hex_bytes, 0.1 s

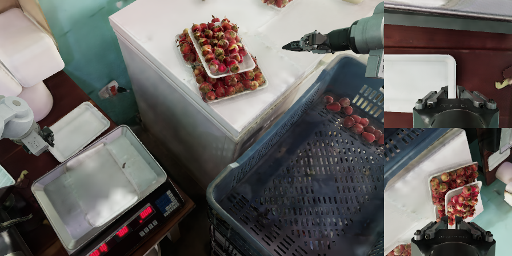R 245 608 555, -58 68 45, -81 -52 -27, 13. L -476 937 421, -9 98 17, -70 6 -71, 18. Camera 979, 0 88 47, 100 0 0

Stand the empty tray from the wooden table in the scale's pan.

800800800800800800DD27FB801827800800800D1A
